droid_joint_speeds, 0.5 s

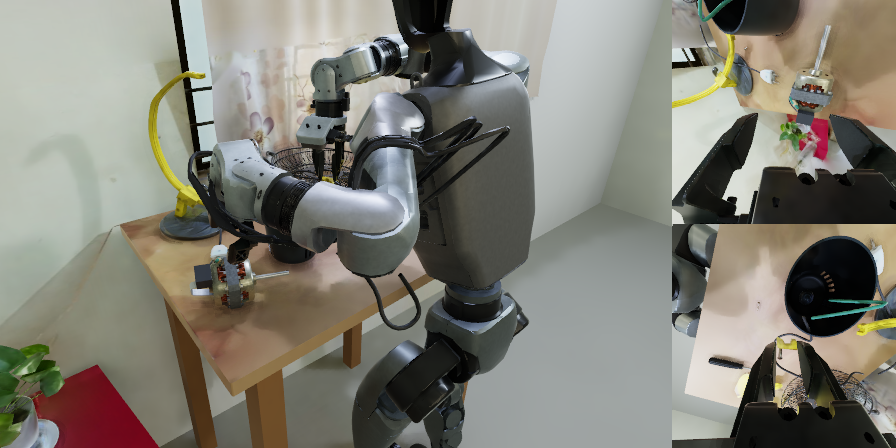R joints -117 -16 74 -4 30 67 71, 206 70 153, -7 9 -99, 87 50 -2, 21. L joints 48 47 65 -28 8 -34 -63, 138 303 139, 56 -12 -82, -79 22 -57, 80. Camera -402 533 461, 69 -55 -47, -62 -78 0

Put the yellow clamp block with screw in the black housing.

[-0.24, 0.53, 0.10, 0.85, -0.10, -0.20, 0.22, 1.00, 0.00, 0.00, 0.00, 0.00, 0.00, 0.00, 0.00, 0.00]
